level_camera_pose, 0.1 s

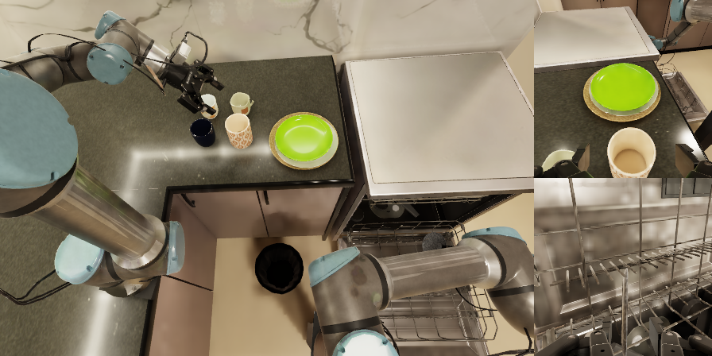R 717 1315 273, -40 84 37, -89 -45 5, 42. L -185 617 562, 69 72 -12, -17 0 -98, 87. Camera 1662, -6 89 44, 100 7 0
R679829318460584537411455505042 L454654390569572488483500402087

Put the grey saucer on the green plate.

R679830319460584537411455505042 L454654390569572488483500402088
